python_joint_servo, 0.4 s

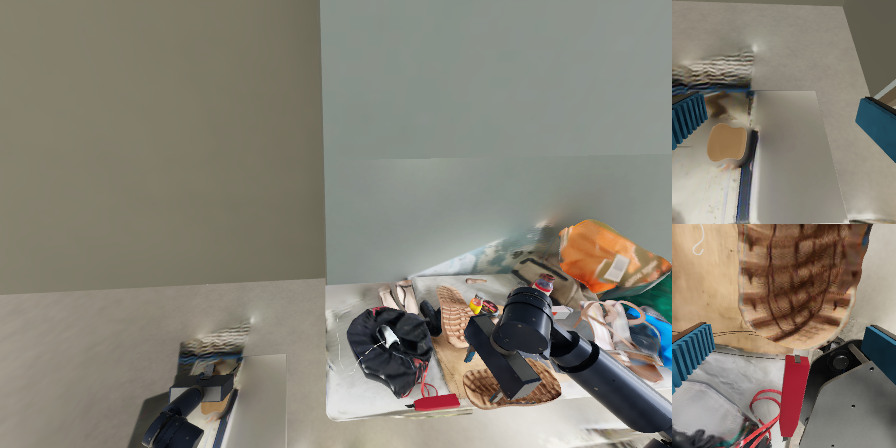R joints 134 -70 45 95 44 -113 -53, 449 -387 86, 1 -2 -100, -98 -18 -1, 92. L joints -83 -98 95 -69 29 17 -26, 572 415 -137, 74 0 -68, 2 -100 3, 91. Torso joints 423. Base. Camera 145 1 758, 85 0 -53, 0 -100 0
right.servo_j([2.332, -1.228, 0.792, 1.665, 0.770, -1.970, -0.919])
right.gripper.move(0.092)
left.servo_j([-1.450, -1.707, 1.653, -1.213, 0.508, 0.302, -0.460])
left.gripper.move(0.091)
torso.move(0.423)
base.move(0.000, 0.000, 0.000)

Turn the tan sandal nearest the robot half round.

right.servo_j([2.264, -1.252, 0.785, 1.662, 0.726, -1.928, -0.855])
